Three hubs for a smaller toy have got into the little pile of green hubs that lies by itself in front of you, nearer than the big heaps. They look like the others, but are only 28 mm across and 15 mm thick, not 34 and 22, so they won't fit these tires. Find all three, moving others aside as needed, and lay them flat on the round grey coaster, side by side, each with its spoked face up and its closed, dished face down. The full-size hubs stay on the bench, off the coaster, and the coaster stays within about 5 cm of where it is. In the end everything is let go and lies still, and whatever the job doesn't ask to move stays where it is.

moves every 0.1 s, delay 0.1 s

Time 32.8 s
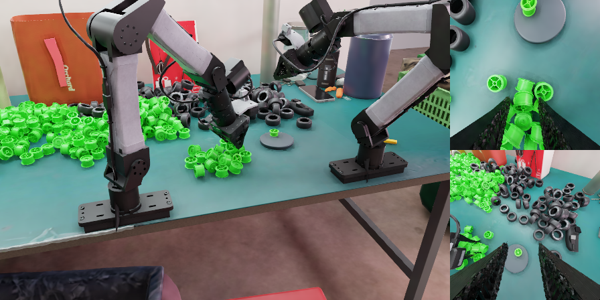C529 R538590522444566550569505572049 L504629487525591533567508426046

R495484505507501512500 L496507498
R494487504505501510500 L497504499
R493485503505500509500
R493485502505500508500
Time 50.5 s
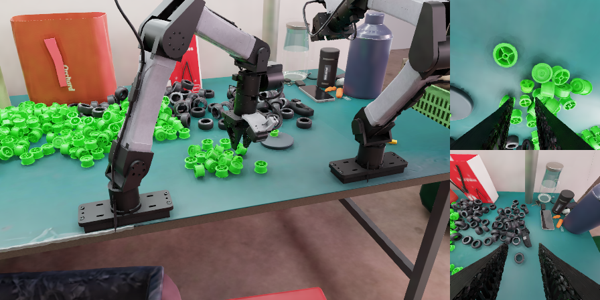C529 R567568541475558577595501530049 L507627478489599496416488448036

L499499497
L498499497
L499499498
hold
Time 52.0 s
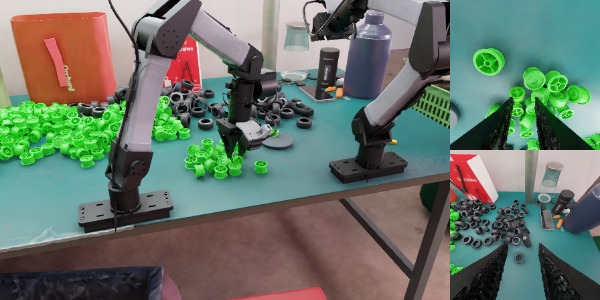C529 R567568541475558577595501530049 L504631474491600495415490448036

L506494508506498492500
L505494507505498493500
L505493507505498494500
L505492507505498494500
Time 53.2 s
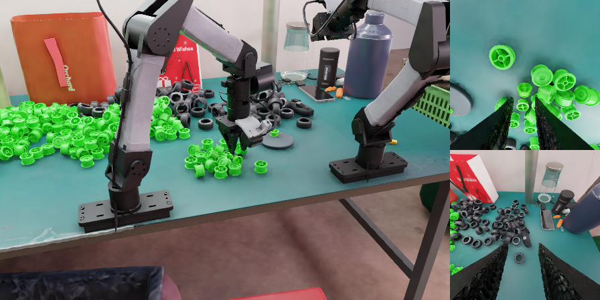C529 R567568541475558577595501530049 L506629476499600501416500446036

L502510503501500499500
L502518502
L500526501
L499526500
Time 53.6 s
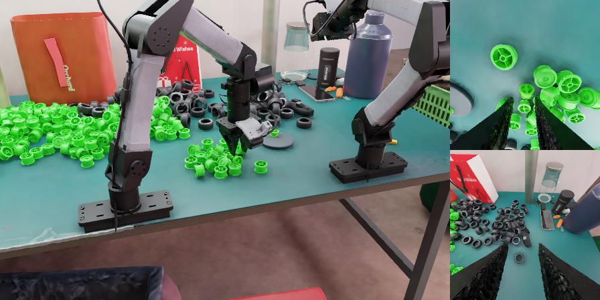C529 R567568541475558577595501530049 L506631477501600502416502446036

L498524499498500502500
L498519499498500503500
L498515499498501503500
L498512498498501503500
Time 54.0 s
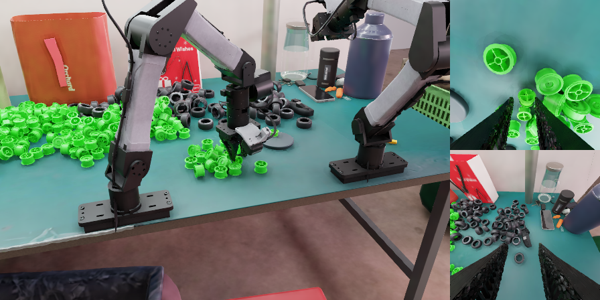C529 R567568541475558577595501530049 L506634477502600503416503446036

L497512498498501503500
L497512497497501503500
L497512497497501503500
L497510497498501503500
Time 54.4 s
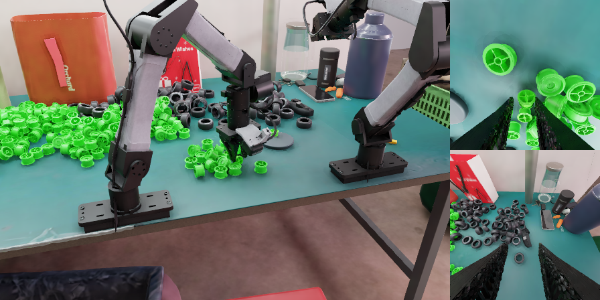C529 R567568541475558577595501530049 L506635477501600502416502446036

L498505499
hold
hold
hold
L499500500500500500483
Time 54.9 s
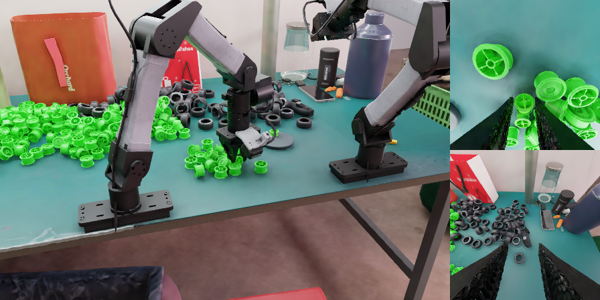C529 R567568541475558577595501530049 L506637477500600501416500446036

L499500500500500500484
L499489499501499499491
L499478500501499499493
L506467507505492494493
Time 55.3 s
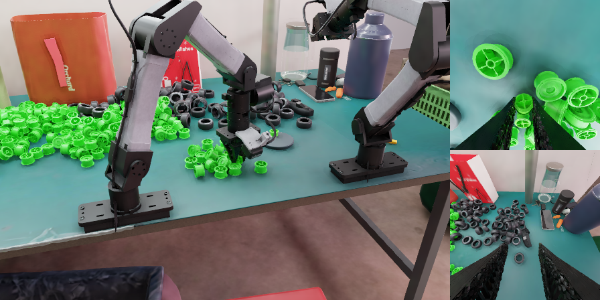C529 R567568541475558577595501530049 L506637477500600501416500446027

L513457514509485490493
L529450530516469478490
L541447542521455469490
L547450549521445459490
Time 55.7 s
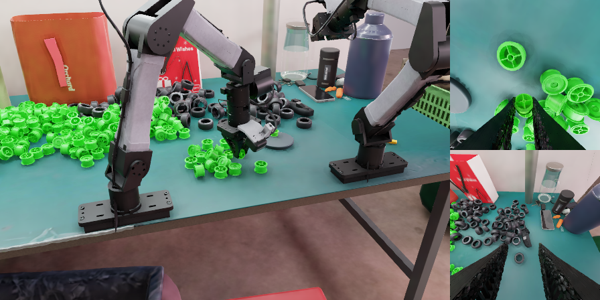C529 R567568541475558577595501530049 L509631480507599507426510434027

L546456550518439454490
L544458548512438448490
L546454550510439443490
L547446551507441437490
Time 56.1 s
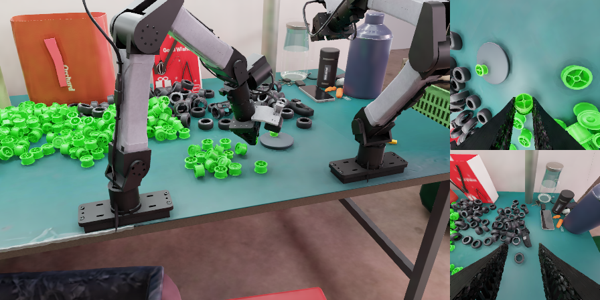C529 R567568541475558577595501530049 L518627489530591529478536409027

L547439551506444432490
L544439548503449430490
L541443544500454430490
L533467535497464443490
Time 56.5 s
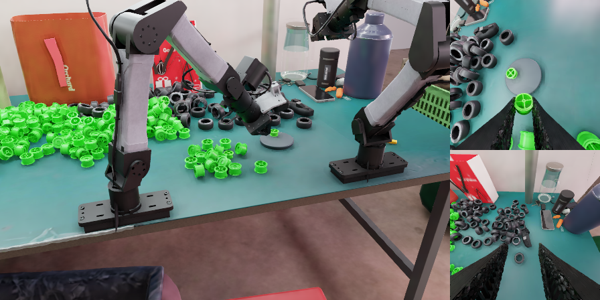C529 R567568541475558577595501530049 L528622499550571550544529415027

L525492526495472457490
L514507515495482474490
L507508509497489486490
L507493509502493490490
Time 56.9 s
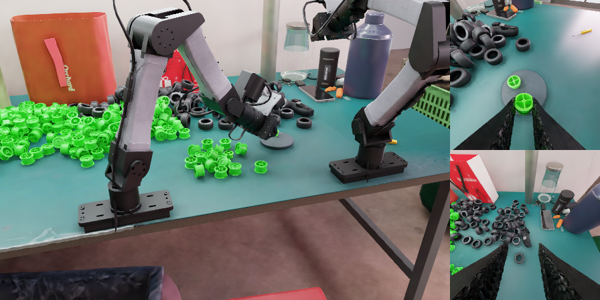C529 R567568541475558577595501530049 L532629503555561557570504429027

L509483509505495491490
L509479509506496491490
L508480509506496492490
L507481509506496493490
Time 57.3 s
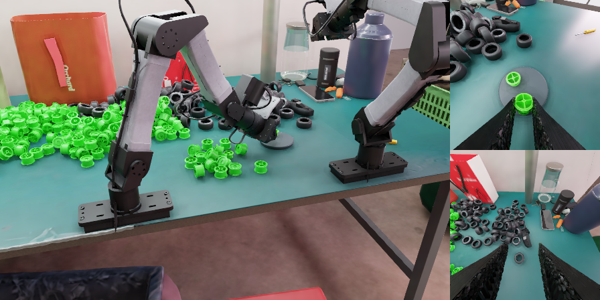C529 R567568541475558577595501530049 L532630503555561557572501431027

L507482508506497493490
L507483507505497494490
L506487505504498495490
L505491502503499497490
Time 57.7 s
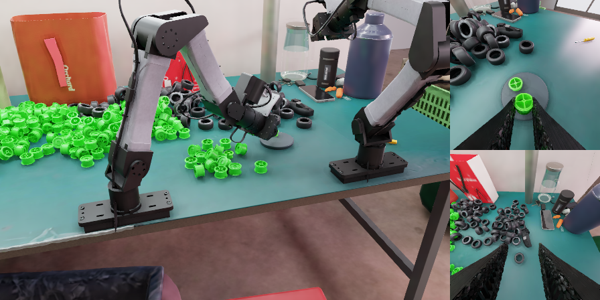C529 R567568541475558577595501530049 L532628505555557561574500433027

L504493501
L502496500
L501498500
hold
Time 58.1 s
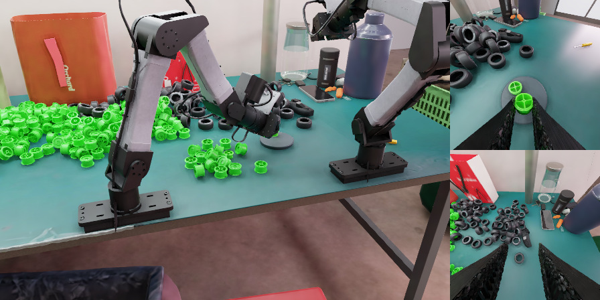C529 R567568541475558577595501530049 L533626506556555562575500433027

hold
L501501500
L501503501
L500509501
L500515501
L499519500
L498520498
L497515498
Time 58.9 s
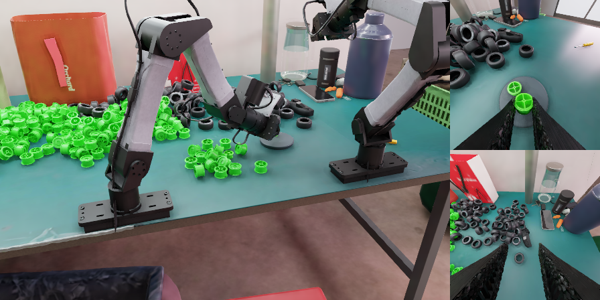C529 R567568541475558577595501530049 L534629506556554563575500433027

L497510498
L498507499
L497508498
L497509498
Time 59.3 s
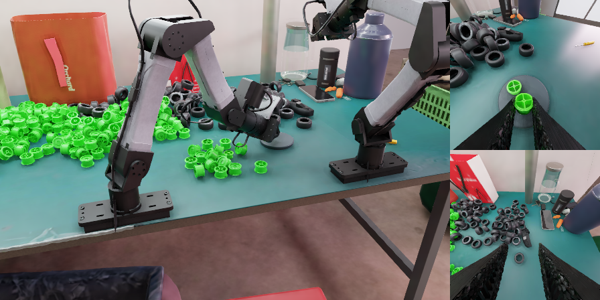C529 R567568541475558577595501530049 L534629506557553563575500433027

L497509498
L497508498
L498506499
L499503499
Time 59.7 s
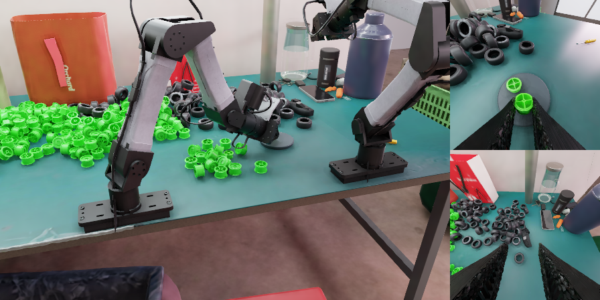C529 R567568541475558577595501530049 L534631506556554563575500433027

hold
hold
hold
L500500500500500500514
L500500500500500500511
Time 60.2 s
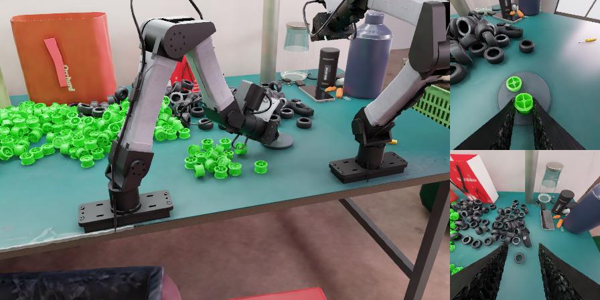C529 R567568541475558577595501530049 L533631505556554563575500433028

L500500500500500500507
hold
hold
hold
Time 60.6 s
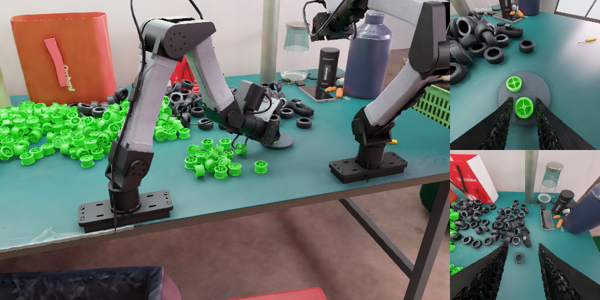C529 R567568541475558577595501530049 L533631505556554563575500433037

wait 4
R495502491500496498500 L499490500
R491504482499492497500 L497480499499499501500
R477518470495484492500 L487469498499497502500
R464533461490476488500 L478456498499495502500
R454548456486469484500 L457447498500490501500
R453554455485467481500 L439451497499485502500
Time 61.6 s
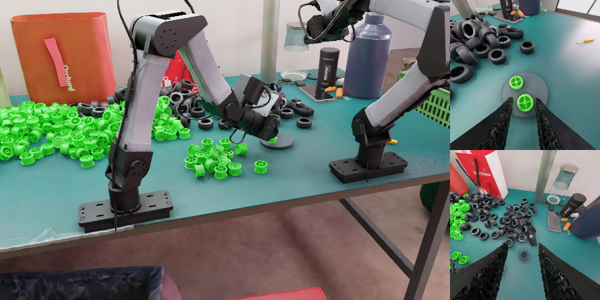C529 R559570534466560572589497545049 L531625504555556562575500434037

R451555454486466480500 L420463496496481504500
R449556454486465480500 L414470495495479505500
R450556453487464480500 L413473491494480504500
R451554453489464480500 L414474489493481504500
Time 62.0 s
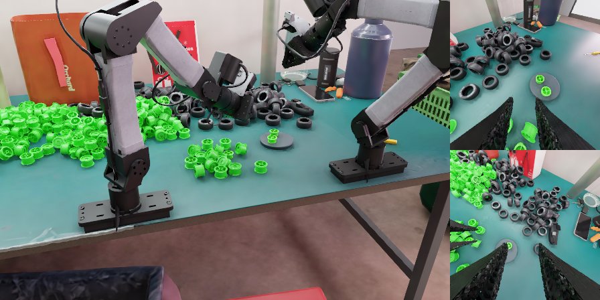C529 R542584522455574550566490574049 L510611504544556570585501447037

R451554450489463480500 L416473488493481503505
R451552449490462481500 L419474486493482503505
R452550450491462481495 L421475484493483502507
R450544451492461483495 L423476483492484502500
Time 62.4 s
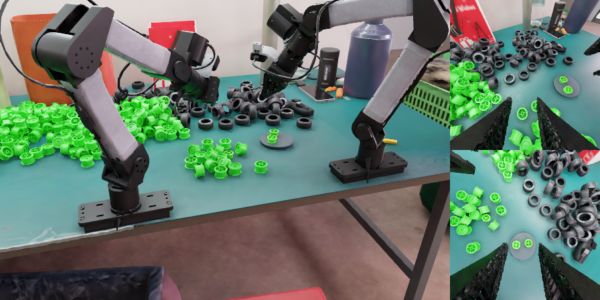C529 R526601507458588523531490594049 L484599504528556578594501466042

R446537454494462485500 L426472484493485501505
R445534456495462487500 L431464486496486500500
R453537463495469488500 L436456489499487499500
R463540469496475489500 L438455491500488499500
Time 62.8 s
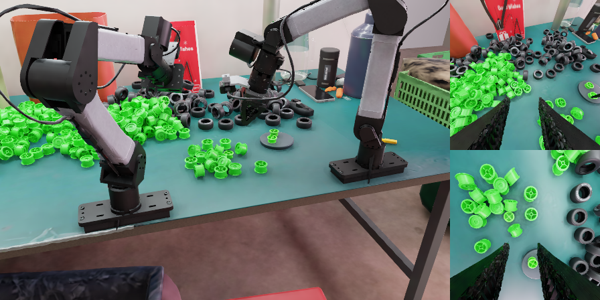C529 R507617493471596502489495599045 L455590502507560580600500491047

R480534478496484491500 L451464495500490500500
R492526484497490493500 L464473498500493501500
R498513489497494495500 L485484497
R498506491497496497500 L495489497
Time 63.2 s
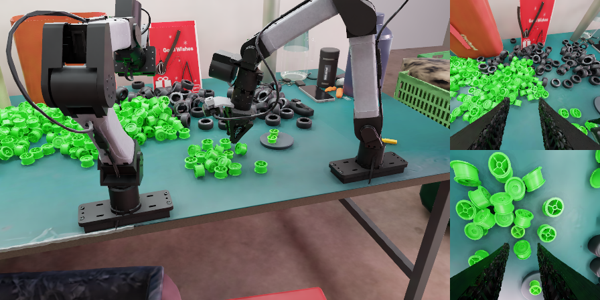C529 R502625490478597497479498598045 L441582503497559581600501503047

R499505491497496497500 L500490495
R500505491497496497500 L501488496
R500505491497496497500 L500486496
R500505491497497496500 L500486496
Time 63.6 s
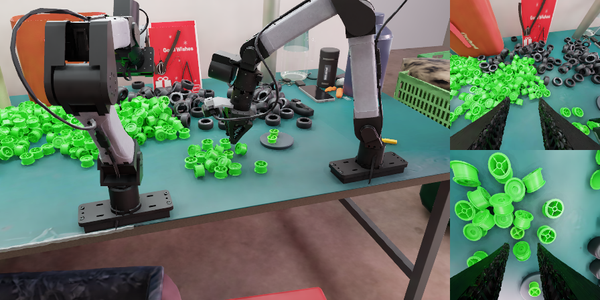C529 R502626490477597497478498597045 L440583503497561580600501503047

R501504492497497497500 L500488497
R504503493498498497500 L501492497
R506502496499499497500 L500495497
R506501497 L500495498
